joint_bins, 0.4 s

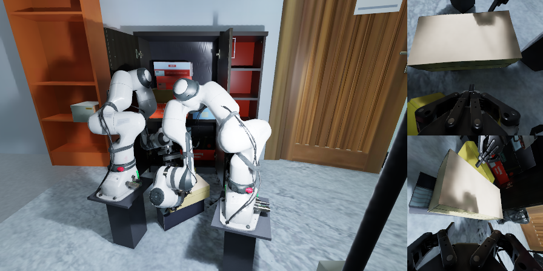R joints 55 55 37 -141 -99 98 122, 109 12 221, 79 -2 -61, 53 -48 70, 80. L joints 23 42 -25 -147 4 170 132, 315 180 206, -28 -28 -92, -70 71 -1, 1. Camera -730 -333 921, 91 26 -33, 27 -96 1

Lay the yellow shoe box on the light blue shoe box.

96 93 135 111 131 149 115 228 99 129 149 139 130 126 113 0
